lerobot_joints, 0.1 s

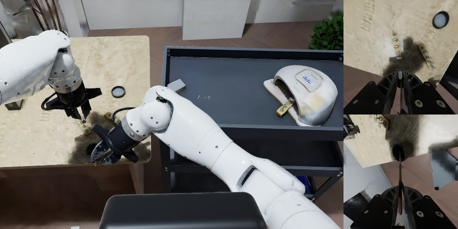R joints -45 -88 34 -66 156 31 -66, 371 213 92, -22 71 -67, -36 -70 -62, 4. L joints -7 -52 32 -66 -175 42 59, 504 265 109, -1 0 -100, 36 -93 0, 8. Camera 4 12 832, 58 -2 -82, -2 -100 1
{"right_j1.pos": -45.3, "right_j2.pos": -88.5, "right_j3.pos": 34.4, "right_j4.pos": -65.8, "right_j5.pos": 155.5, "right_j6.pos": 30.6, "right_j7.pos": -65.9, "right_grip.pos": 5, "left_j1.pos": -7.3, "left_j2.pos": -52.0, "left_j3.pos": 32.2, "left_j4.pos": -66.4, "left_j5.pos": -175.2, "left_j6.pos": 41.8, "left_j7.pos": 58.5, "left_grip.pos": 10}

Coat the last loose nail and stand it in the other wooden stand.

{"right_j1.pos": -44.3, "right_j2.pos": -87.4, "right_j3.pos": 35.5, "right_j4.pos": -70.5, "right_j5.pos": 158.0, "right_j6.pos": 27.2, "right_j7.pos": -69.4, "right_grip.pos": 0, "left_j1.pos": -7.3, "left_j2.pos": -52.0, "left_j3.pos": 32.2, "left_j4.pos": -66.4, "left_j5.pos": -175.2, "left_j6.pos": 41.8, "left_j7.pos": 58.5, "left_grip.pos": 2}
